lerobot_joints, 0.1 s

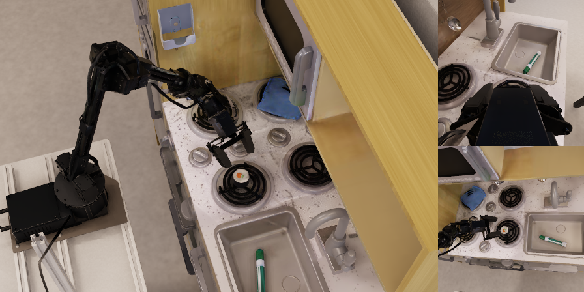R joints 21 26 25 -63 66 137, 325 -18 105, 23 -79 -57, -96 -27 -1, 49. Camera 66 -673 1204, 17 52 -83, 94 -33 -1
{"j1.pos": 20.9, "j2.pos": 25.7, "j3.pos": 25.0, "j4.pos": -63.2, "j5.pos": 66.4, "j6.pos": 137.5, "grip.pos": 99}

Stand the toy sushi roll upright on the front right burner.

{"j1.pos": 21.3, "j2.pos": 25.7, "j3.pos": 24.8, "j4.pos": -62.6, "j5.pos": 67.2, "j6.pos": 137.1, "grip.pos": 99}
